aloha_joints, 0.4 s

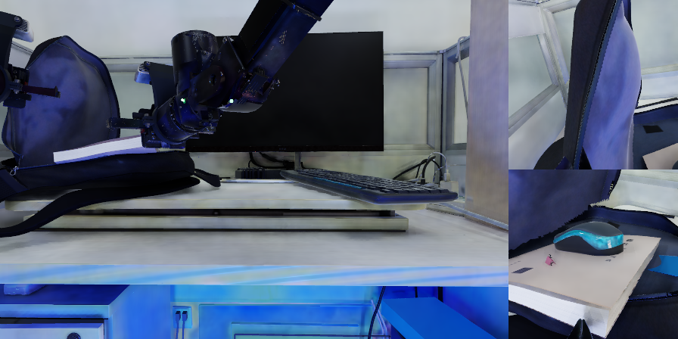R joints 45 139 103 25 2 0, 511 164 160, 73 65 -22, 66 -75 -1, 0. L joints 6 102 49 61 -6 10, 509 381 246, 97 22 8, 24 -96 -16, 5. Camera -35 -19 131, 100 1 -4, 0 -100 0
[0.110, 1.782, 0.850, 1.060, -0.104, 0.175, 0.06, 0.779, 2.418, 1.800, 0.429, 0.027, 0.004, 0.00]

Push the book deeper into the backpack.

[0.115, 1.782, 0.849, 1.061, -0.099, 0.175, 0.00, 0.769, 2.500, 1.932, 0.374, 0.000, -0.004, 0.00]
